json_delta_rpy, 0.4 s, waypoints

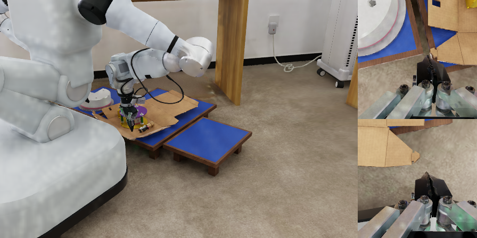R 179 -145 200, 11 -2 -99, -21 -98 -1, 0. L 272 230 197, 45 -11 -88, -24 -97 0, 0. Camera -823 -1100 959, 73 51 -46, 58 -82 0

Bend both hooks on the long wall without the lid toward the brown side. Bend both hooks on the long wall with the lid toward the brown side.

{"right": {"position": {"x": -4.7, "y": 1.4, "z": -1.3}, "rotation": {"roll": 0.1, "pitch": 0.4, "yaw": -2.3}}, "left": {"position": {"x": -0.2, "y": -0.2, "z": -0.1}}}
